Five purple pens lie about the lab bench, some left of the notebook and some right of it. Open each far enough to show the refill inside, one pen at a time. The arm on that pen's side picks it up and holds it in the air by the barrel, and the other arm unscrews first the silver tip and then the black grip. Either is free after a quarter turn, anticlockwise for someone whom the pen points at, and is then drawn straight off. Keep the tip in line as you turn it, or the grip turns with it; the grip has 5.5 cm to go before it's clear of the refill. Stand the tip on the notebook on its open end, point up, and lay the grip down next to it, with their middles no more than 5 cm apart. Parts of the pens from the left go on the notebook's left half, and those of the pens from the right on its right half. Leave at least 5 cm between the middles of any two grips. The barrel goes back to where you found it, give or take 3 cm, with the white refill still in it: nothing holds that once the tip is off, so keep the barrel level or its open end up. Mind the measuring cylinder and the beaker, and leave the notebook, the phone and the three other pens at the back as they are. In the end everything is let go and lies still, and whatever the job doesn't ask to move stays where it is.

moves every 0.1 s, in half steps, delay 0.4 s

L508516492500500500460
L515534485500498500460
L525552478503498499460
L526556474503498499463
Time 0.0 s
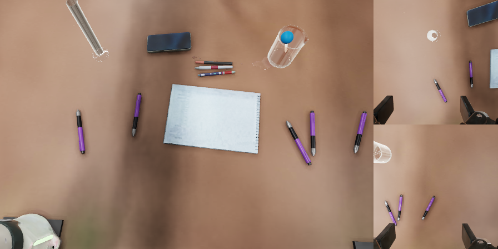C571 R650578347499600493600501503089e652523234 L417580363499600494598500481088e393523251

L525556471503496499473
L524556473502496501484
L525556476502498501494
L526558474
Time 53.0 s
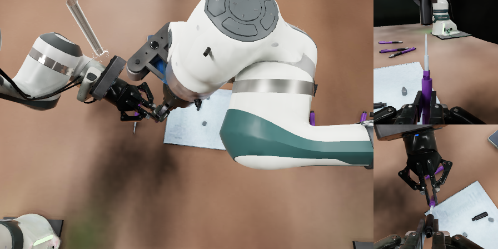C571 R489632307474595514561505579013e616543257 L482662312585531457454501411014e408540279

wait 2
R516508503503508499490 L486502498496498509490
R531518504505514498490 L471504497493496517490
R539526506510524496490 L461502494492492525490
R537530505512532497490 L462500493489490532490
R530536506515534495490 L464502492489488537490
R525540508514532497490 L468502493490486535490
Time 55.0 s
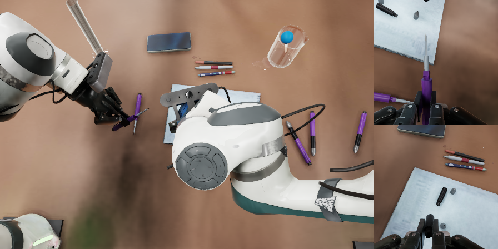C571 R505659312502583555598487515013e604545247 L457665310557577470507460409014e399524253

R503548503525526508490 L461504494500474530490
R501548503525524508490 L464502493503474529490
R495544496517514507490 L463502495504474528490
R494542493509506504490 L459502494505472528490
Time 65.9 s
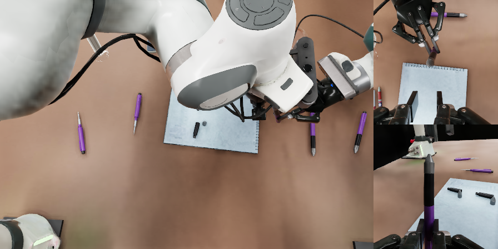C571 R565664314414538465465508593014e654543270 L546637313528595511496513401028e424535260

R492496508501500507490 L517502505501504503500
R493496506502498505490 L514500504
R494494504502498505490 L514498502502502501500
R491492505 L514500502
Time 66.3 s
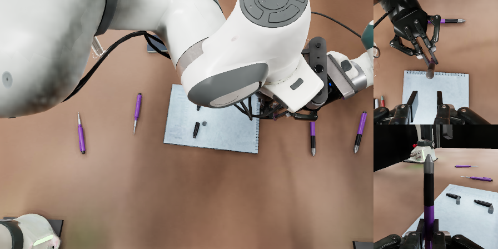C571 R563663315413534464463504593014e654546272 L550636313529595511492514401028e426537261

R494496504502500505490 L514502504502502501500
R497496503e516506504 L509502504
R497494503e514504504 L503502503
L499504502
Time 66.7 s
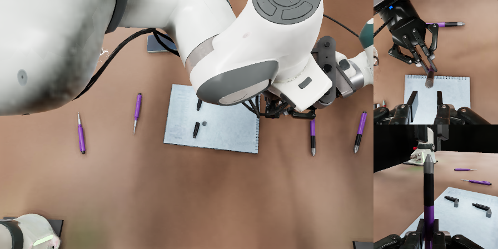C571 R562663316412532464462502593014e655547274 L553635313529595511490515402028e428539262

L499504502
L499504502
L499504502
hold
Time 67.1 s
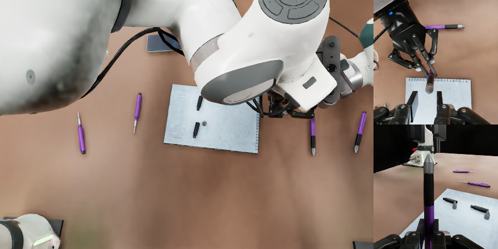C571 R561662316412531464463500593014e657548275 L555635314529595511489515402028e429539263

hold
hold
hold
hold
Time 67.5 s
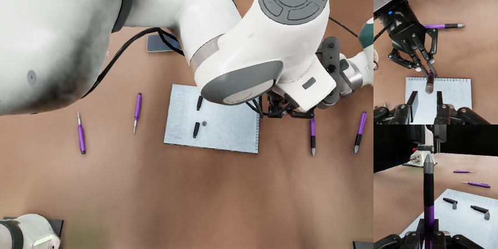C571 R561662316412531464462500593014e656548275 L554635314529595511489515402028e429540263

hold
L506514502
L511530505
L516538504
L515532506
L507518503
L506512502
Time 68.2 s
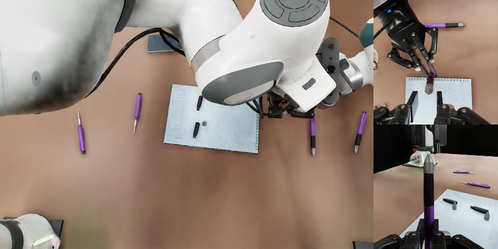C571 R561662316412530464462500593014e657548275 L555637314528595511489515402028e430540263

L504508502500500500472
L502502501500500500472
L499500502500500500474
L500500500500500500484
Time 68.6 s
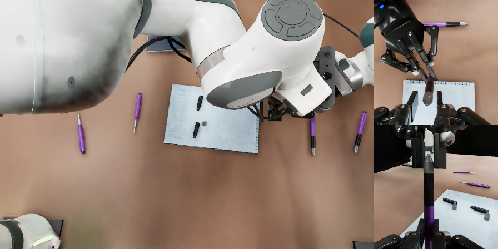C571 R561662316412530464462500593014e657548275 L557643315528595511489515402028e433544265

L500500500500500500486
L500500500500500500486
L500500500489458495486
L500500500476416490490
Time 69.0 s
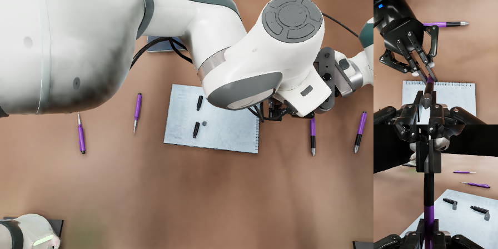C571 R561662316412530464462500593014e657548275 L557644315528595511489515402014e434544266

L501500498472404488490
L498500499472404488490
L500500500472406488490
L501500498472406488490
L500500500471404488490
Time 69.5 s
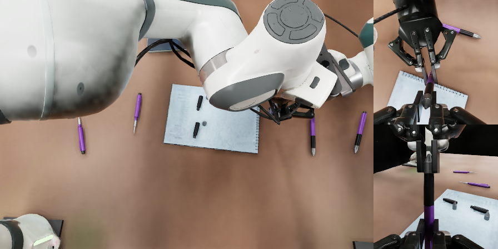C571 R561662316412531464462500593014e657548275 L558644315528595512529503404014e435544264

L498500499472404488490
L499500497472404488490
L499500497472404488490
L496490498483446493490
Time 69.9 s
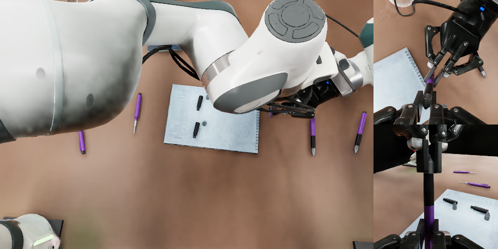C571 R561662316412531464462500593014e657548275 L558644315528595511584481450014e437543260

L493480497496488498490
L489464495
L483458493
L490474494
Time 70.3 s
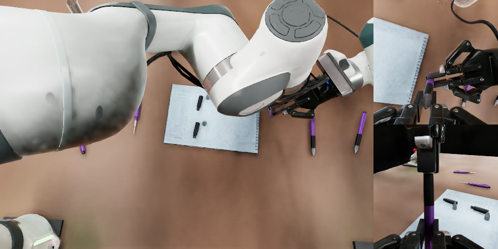C571 R561662316412530464462500593014e657548275 L557644315528595512594470517014e438543257

L495494496
L501506498
hold
hold
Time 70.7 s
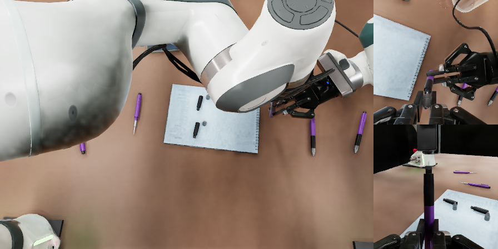C571 R561662316412530464462500593014e657548274 L556637314528595512593470520014e436540255

hold
hold
hold
L486502513501506503490
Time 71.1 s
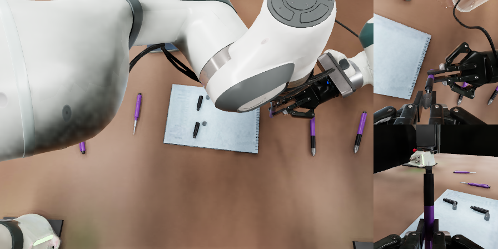C571 R561662316412530464462500593014e657548274 L555637314528595512593470520014e435540255

L474504526502512505490
L459504541501518509490
L456504542502524510490
L455504544502526510490
L457506545502526510490
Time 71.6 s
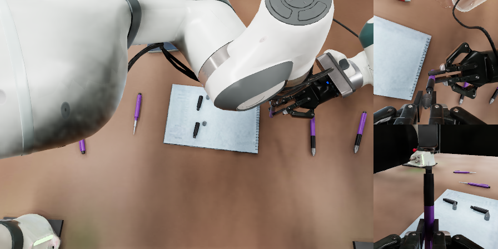C571 R561662316412530464462500593014e657548274 L554637316527596512594471516014e435540255

L459516541502526512490
L462522543502526512490
L467538536502526512490
L473546532502526510490
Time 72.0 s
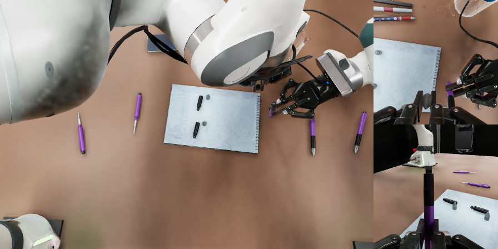C571 R561662316412530464462500593014e657548275 L544638325522597509597478499014e432540259

L480554522501526509490
L488558519501526509490
L492562514500526511490
L496564509500526511490
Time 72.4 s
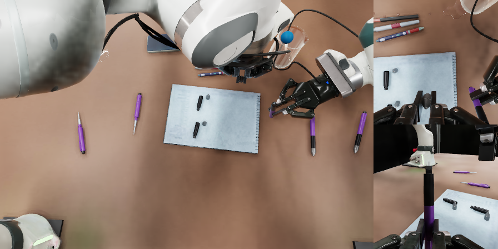C571 R561662316412530464462500593014e657548275 L536644333516598506597485480014e432542263

L500562504500526511490
L498562506501526509490
L497562507499526508490
L497562507499526508490
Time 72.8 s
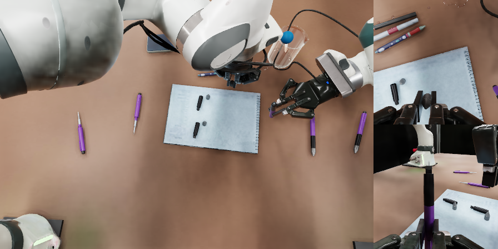C571 R561662316412530464462500593014e657548275 L533657336510599504592492461014e435547268

L499558508499524508490
L500548504499518508490
L500536504498514506490
L500518504499508502490
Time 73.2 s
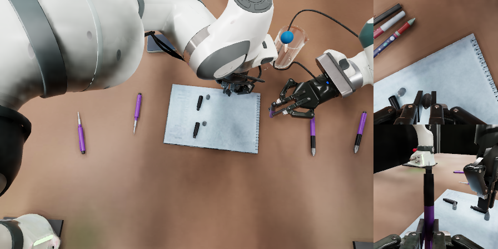C571 R561662316412530464462500593014e657548275 L532670336504600501582497443014e439555273

L498516504
L498518504
L499524502
L501520503502502501490
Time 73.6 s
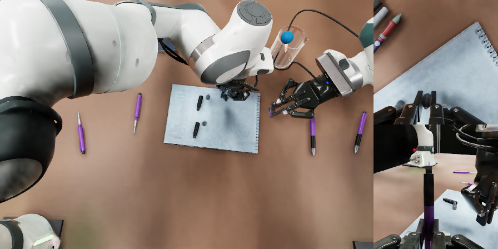C571 R561662316412530464462500593014e657548275 L532679337500600499575499433014e442561276

L500514504
L500512504
L500516504
L500514504
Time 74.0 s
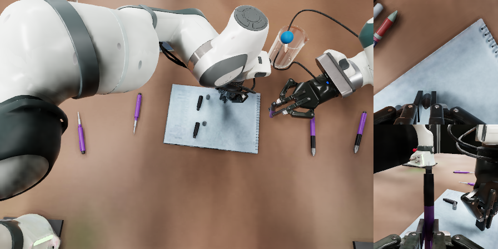C571 R561662316412530464462500593014e657548275 L532683337501600499574499433014e442563277

L501508503
hold
L501502503501502503514
L501502503501502503514
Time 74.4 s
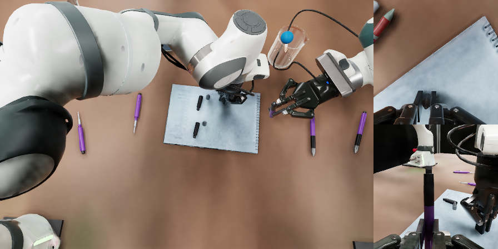C571 R561662316412530464462500593014e657548275 L532686337500600499574499432014e443564277

L499502502501500503514
L499502502500500500507
hold
hold
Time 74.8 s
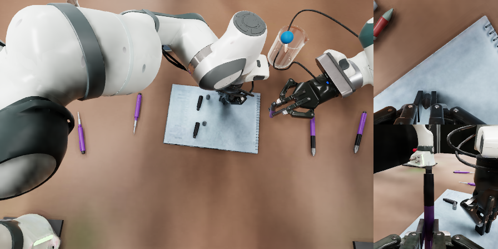C571 R561662316412530464462500593014e657548275 L532686337500600499573500432018e443565277

hold
L500480500
L500458500
L499428497501506498500
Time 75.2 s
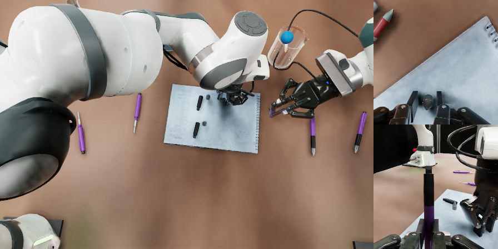C571 R561662316412530464462500593014e657548275 L532686337500600500573500432028e443565277

L500416494502512496500
L502416490503524493500
L502420490504534491500
L504420491506536490500
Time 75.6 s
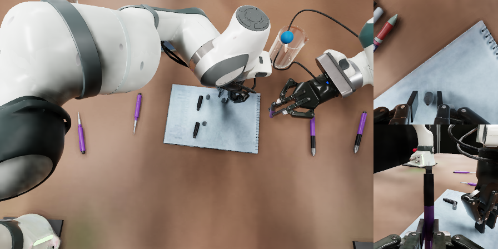C571 R561662316412530464462500593014e657548275 L532681338500600500573500431028e442563276

L504420491506536490500
L511422483506536490500
L517424481508536490500
L528436470508536490500
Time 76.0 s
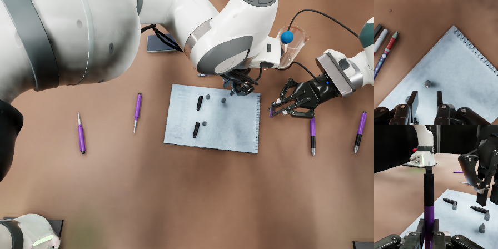C571 R561662316412530464462500593014e657548275 L533663336506600503558499418028e436552273

L533446462510536491500
L540466456510536491500
L540476456512536492500
L539488458511532494500
